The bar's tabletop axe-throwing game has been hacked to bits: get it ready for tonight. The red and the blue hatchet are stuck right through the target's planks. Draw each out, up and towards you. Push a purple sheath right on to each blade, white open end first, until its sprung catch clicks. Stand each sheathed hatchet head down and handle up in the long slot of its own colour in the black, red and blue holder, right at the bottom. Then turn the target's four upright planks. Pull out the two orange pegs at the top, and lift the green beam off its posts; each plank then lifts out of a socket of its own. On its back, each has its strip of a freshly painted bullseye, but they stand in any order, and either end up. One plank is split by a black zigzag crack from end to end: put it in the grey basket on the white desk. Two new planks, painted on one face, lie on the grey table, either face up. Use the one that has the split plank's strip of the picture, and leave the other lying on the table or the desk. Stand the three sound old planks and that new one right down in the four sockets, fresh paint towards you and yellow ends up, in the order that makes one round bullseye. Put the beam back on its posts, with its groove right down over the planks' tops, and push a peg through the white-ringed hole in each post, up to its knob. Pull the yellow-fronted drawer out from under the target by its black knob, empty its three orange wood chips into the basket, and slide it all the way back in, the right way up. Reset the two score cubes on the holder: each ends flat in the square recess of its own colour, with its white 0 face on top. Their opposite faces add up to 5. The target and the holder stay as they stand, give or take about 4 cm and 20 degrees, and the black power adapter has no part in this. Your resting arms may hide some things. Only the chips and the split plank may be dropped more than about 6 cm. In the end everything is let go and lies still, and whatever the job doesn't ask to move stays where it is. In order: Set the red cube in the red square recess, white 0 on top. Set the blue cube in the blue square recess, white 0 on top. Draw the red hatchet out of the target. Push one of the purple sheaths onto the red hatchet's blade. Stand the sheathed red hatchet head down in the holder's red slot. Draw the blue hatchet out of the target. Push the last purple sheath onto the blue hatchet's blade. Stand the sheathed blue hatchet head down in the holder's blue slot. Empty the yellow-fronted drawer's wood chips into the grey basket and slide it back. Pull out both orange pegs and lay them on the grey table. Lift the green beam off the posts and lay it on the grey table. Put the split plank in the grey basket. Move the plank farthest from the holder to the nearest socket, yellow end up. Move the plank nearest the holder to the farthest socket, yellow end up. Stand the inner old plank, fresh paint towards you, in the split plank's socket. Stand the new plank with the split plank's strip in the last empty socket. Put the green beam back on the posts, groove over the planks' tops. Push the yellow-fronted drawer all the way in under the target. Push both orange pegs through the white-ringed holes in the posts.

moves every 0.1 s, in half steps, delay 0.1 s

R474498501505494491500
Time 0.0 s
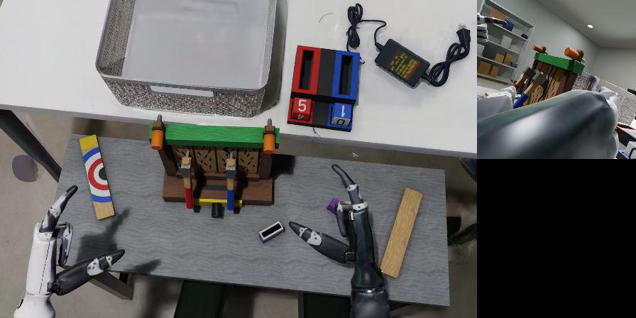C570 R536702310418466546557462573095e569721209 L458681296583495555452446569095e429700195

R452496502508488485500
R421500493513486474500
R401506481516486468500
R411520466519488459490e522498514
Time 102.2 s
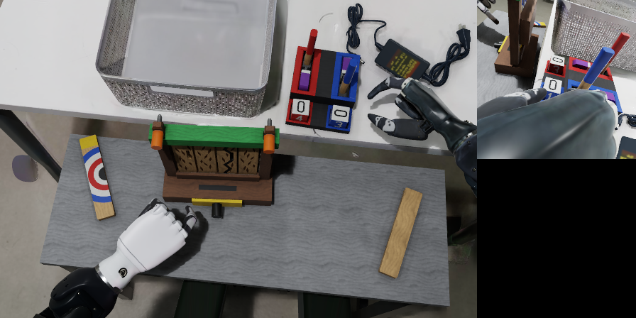C570 R566703345412543520505466594025e621677255 L485726310520562576587453516027e420697224

R592560376533526456500 L556526495511530521500
R593568380528536462500 L550526494508526519500
R582562390525538469500 L538522502508518513500e505492544
R570552397523538475500e501562371 L533520506505514507500e507494541
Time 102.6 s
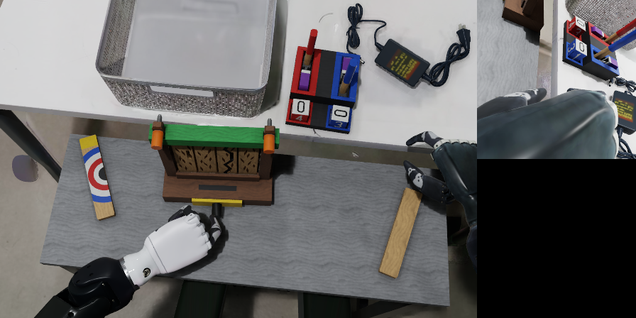C570 R582710326435555552511439579025e631683232 L494732308524561576594465499027e421697231

R561534406520532478500e452608345 L519510508502508504500
R551534405514530480500 L509498507
R536548399504526485500 L506494503
R533536407502524486500 L504496500
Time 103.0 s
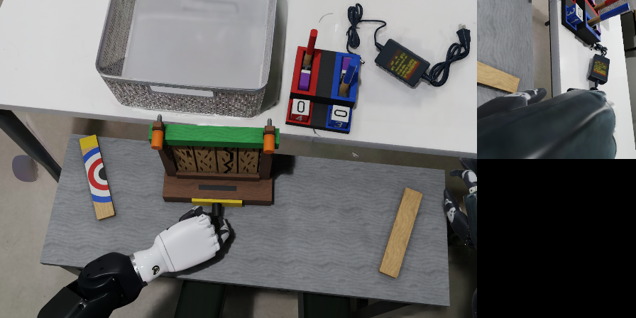C570 R595710312459554574512423563025e626696209 L495734309525561576594467496027e421696235

R527518438501516488500e454536417 L504498500
R513516458496508496500 L504498502
R499516478 L504496502e493494511
R499506492e491506489 L502496502e493494509
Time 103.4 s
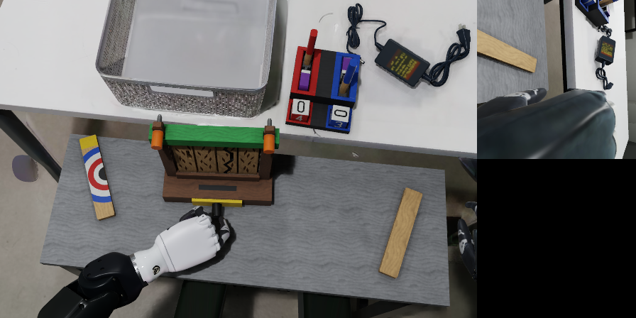C570 R599711304469555577512421561025e619702197 L497733309526560576594466495027e421696235

Re491506495
hold
hold
hold
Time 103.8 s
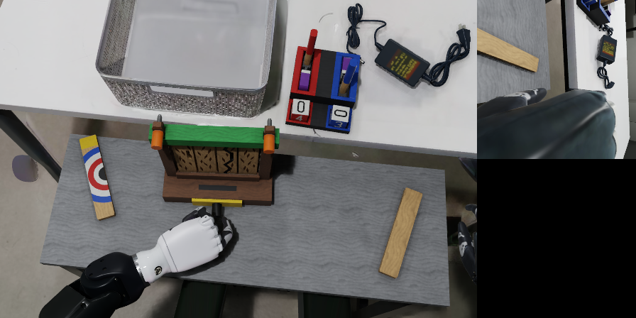C570 R599711303469555577512422561025e618702196 L497733309526560576594467494027e421696236

hold
hold
hold
hold
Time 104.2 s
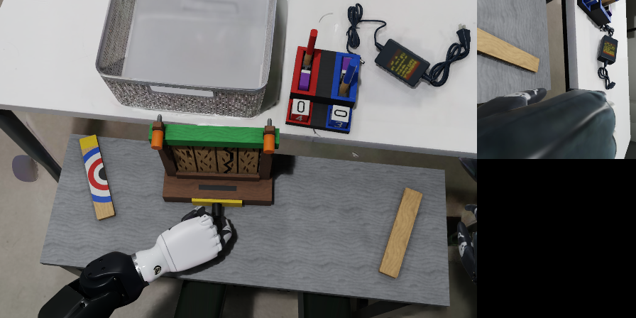C570 R599711303469556577512422561025e618702196 L496733309526560576594466494027e421696237

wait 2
L503508508
L506512513
L508512515
L514506513
L511504507
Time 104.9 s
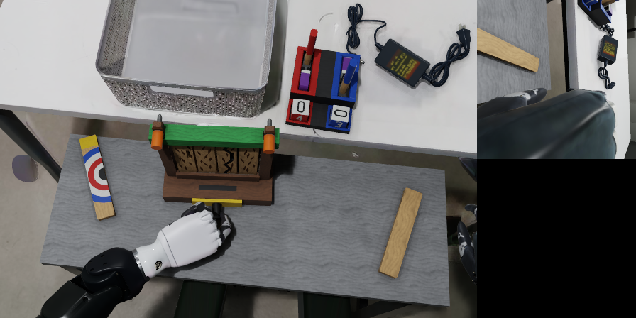C570 R599711303469556577512422561025e618702196 L496736312524561576594467496027e422696238

L509504507
L509506507
L507506509
L505502505
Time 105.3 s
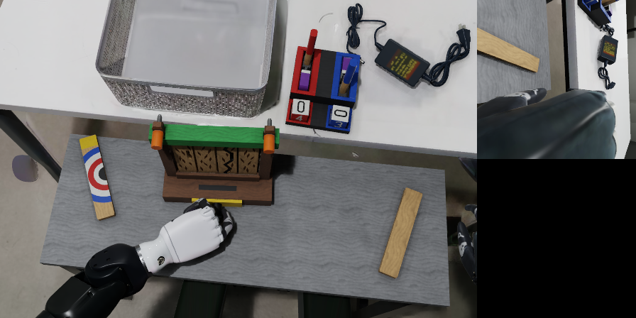C570 R599711303469556577512422561025e618702196 L497737314525561576594467496027e424696240

L500502502
hold
hold
L502498498502500500470
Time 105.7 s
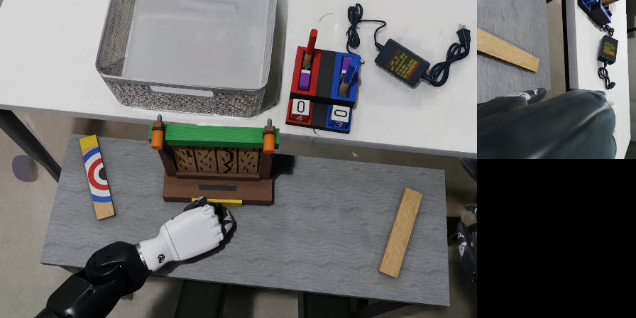C570 R599711303469556577512422561025e618702196 L497737315525561576594467496027e424696240

L502498498502500500470
L500500500500500500490
L500500500500500500490
L500500500500500500490
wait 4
L499502478
L497502458
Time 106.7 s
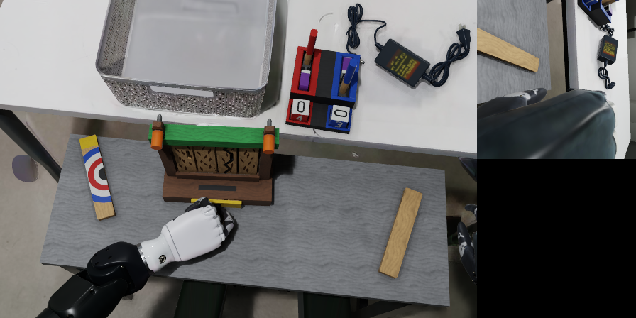C570 R599711303469556577512422561025e618702196 L498737314526560576594467495017e424697239

L497502440
L496502434
L496502430
L496504430
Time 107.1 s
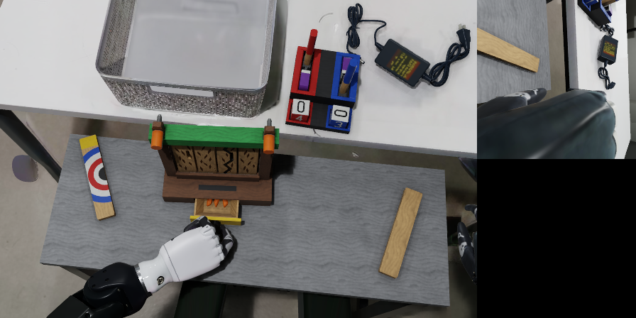C570 R599711303469556577512422561025e618702196 L497736303526559576594466494017e421697231

L496504432
L496504434
L496502450
L496502464
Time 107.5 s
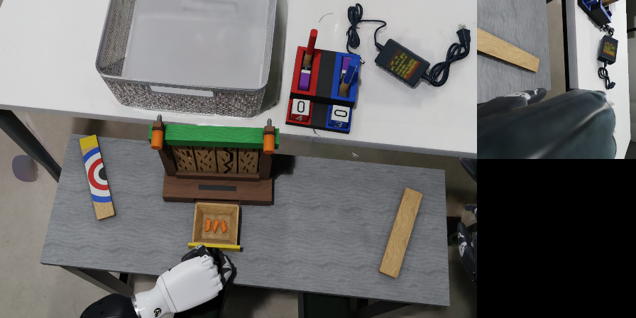C570 R599711303469556577512422561025e618702196 L497737291526559576594466494017e418697223

L498476484
L500452498
L483438496491500491490
L463436490480498480490
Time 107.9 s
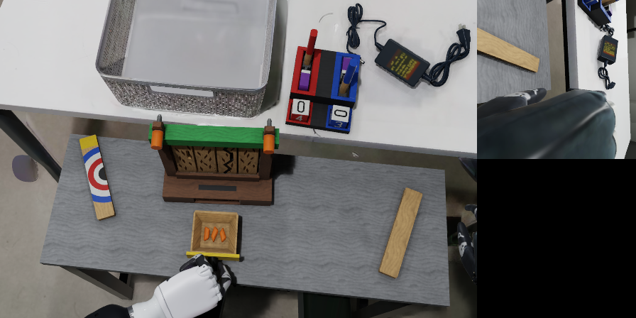C570 R599711303469556577512422561025e618702196 L496730289528561574593463496017e414693220

L437432497469494475490
L424430503462492472490
L414422522463486474490
L407418535463482476490e426410521
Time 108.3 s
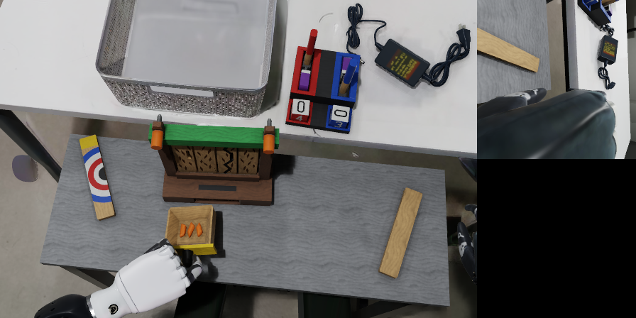C570 R599711303469556577512422561025e618702196 L483715290538572558582445515017e403683221

L411422545468478484490e435408528
L416428554473476491490
L425430561477476495490
L427434563479476496490
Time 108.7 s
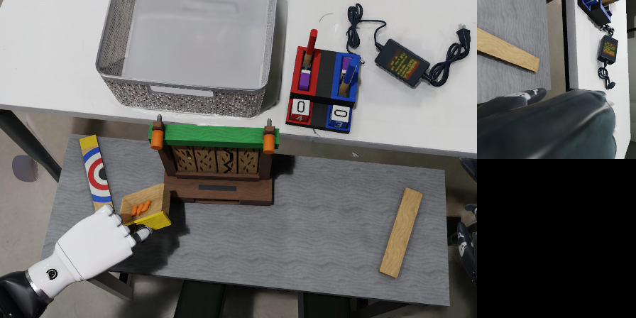C570 R599711303469556577512422561025e618702196 L467702299538581545571443542017e392668224

L424430573482472502490
L421424584485470506490e475422543
L426420593491472511490e482428552
L427420601494472517490
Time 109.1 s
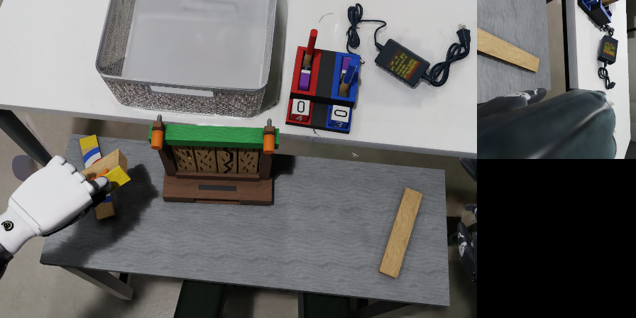C570 R599711303469556577512422561026e618702196 L452690314527588539562453563017e388656232

L442426604500476520490
L456428606507480523490
L470434608511482525490
L479438611513484527490
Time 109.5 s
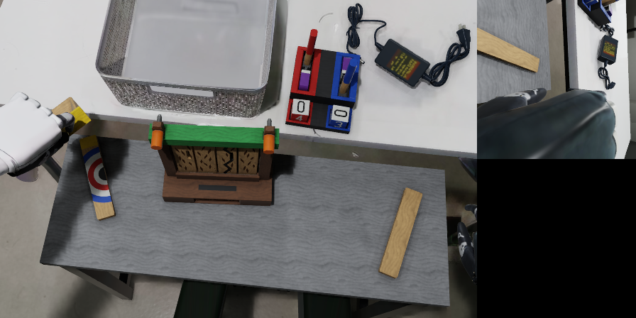C570 R599711303469556577512422561026e618702196 L440679333505590542558463573017e390649245

L498442621515484528490
L511444630520482530490
L542446632523482525490
L566452629525482521490
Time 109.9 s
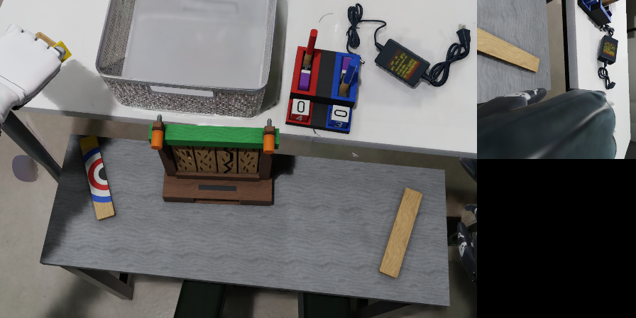C570 R599711303469556577512422561026e618702196 L438671358477583551554467577017e399648262

L557470578515492510490
L539484528
L509492505
hold
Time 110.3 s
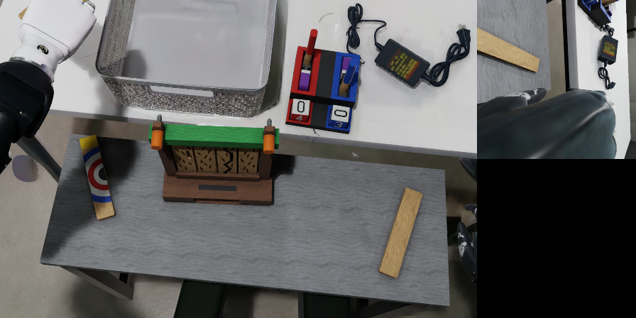C570 R599711303469556577512422561026e618702196 L446667367472578556554464576017e409650273

hold
hold
L540498536509492505490
L583494571519486510490
L637508566520496502490
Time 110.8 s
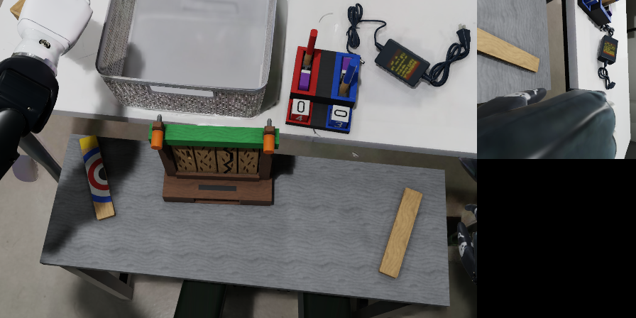C570 R599711303469556577512422561026e618702196 L448666374463572559549462578017e416652277

L656520546518504496490e627564554
L636532524511504493490e612574529
L622546510506506485490
L611552499506508483490
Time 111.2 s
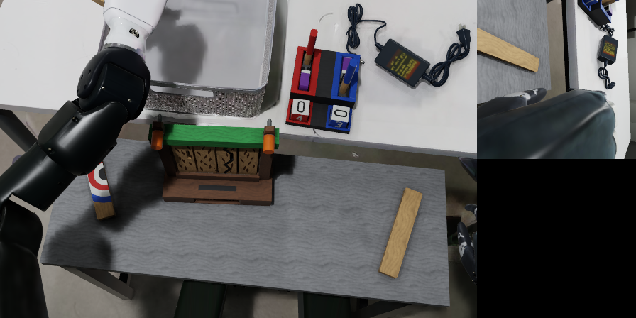C570 R599711303469556577512422561026e618702196 L475669381467567567549451572017e436662285

L602552492506508483490
L601552484506510479490e580572479
L600552480505510477490e583578470
L596552479498508466490
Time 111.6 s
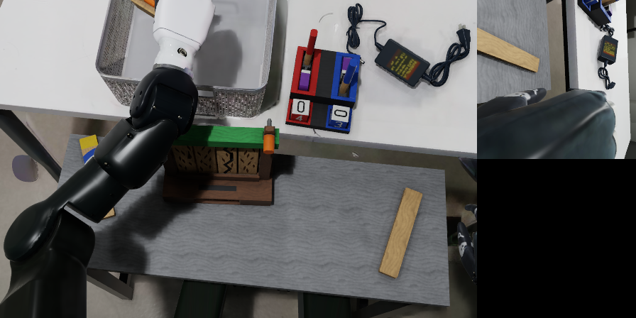C570 R599711303469556577512422561026e618702196 L492676380478565573545441567017e449672284

L588544482495506460490
L551508492488504453490
L518482498480502450490e537516490
L491468507478500450490e530508495
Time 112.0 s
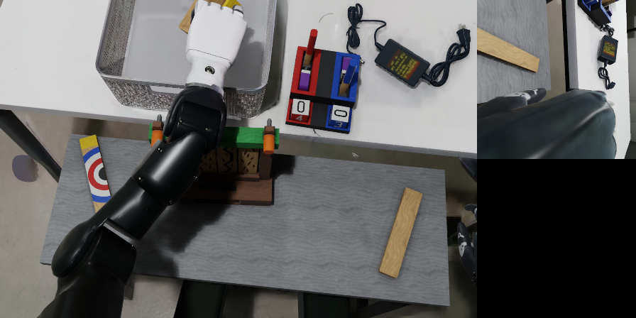C570 R599711303469556577512422561026e618702196 L503680378501575566528436572017e460679281

L487476508474500449490
L489484507474500449490
L485474510476500452490e519488510
L481474512476500452490e520484512
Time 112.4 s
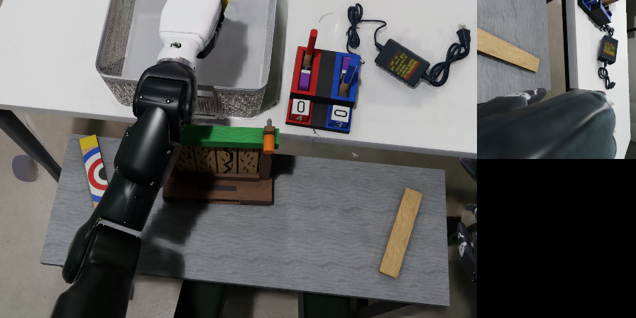C570 R599711303469556577512422561026e618702196 L498677380528581551506445583017e462678282

L483476512476500448490
L481480512476500450490
L479482513476500452490
L476484515478500452490
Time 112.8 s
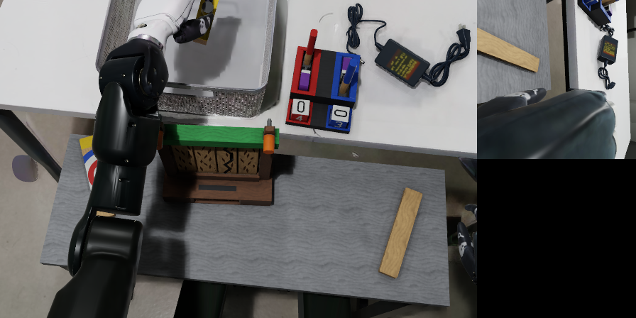C570 R599711303469556577512422561026e618702196 L495675381557574536489463592017e464674284

L476486515478498452490
L476490515476500452490e500466520
L478494515474500451490
L480492514476500448490
